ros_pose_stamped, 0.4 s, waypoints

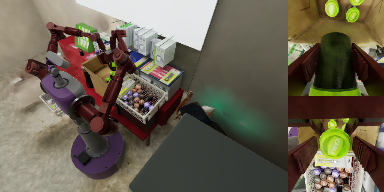R 485 99 314, 0 21 -98, 100 0 0, 52. L 485 112 259, 0 -47 -88, 100 1 0, 42. Camera -185 -802 1137, 50 41 -76, 63 -77 0
right_pose: {position: {x: 0.4854, y: 0.0992, z: 0.3143}, orientation: {x: -0.702, y: -0.704, z: -0.076, w: 0.073}}
right_gripper: {position: 0.0522}
left_pose: {position: {x: 0.4846, y: 0.1117, z: 0.2592}, orientation: {x: 0.683, y: 0.688, z: -0.173, w: 0.172}}
left_gripper: {position: 0.0423}

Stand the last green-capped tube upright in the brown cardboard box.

right_pose: {position: {x: 0.4864, y: 0.0983, z: 0.3173}, orientation: {x: -0.704, y: -0.703, z: -0.076, w: 0.072}}
right_gripper: {position: 0.0596}
left_pose: {position: {x: 0.4845, y: 0.1116, z: 0.2592}, orientation: {x: 0.683, y: 0.688, z: -0.173, w: 0.172}}
left_gripper: {position: 0.0353}
